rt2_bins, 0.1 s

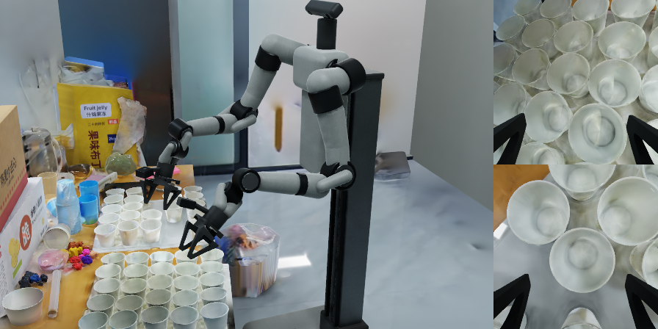R 572 -88 98, 35 25 -90, 56 -83 -1, 83. L 565 293 123, 75 17 -64, 2 -97 -24, 87. Base. Camera 863 1555 832, -32 -88 -34, -94 34 0

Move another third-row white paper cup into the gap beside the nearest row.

0 128 127 128 127 128 128 15 128 128 128 128 128 128 5 128 128 128
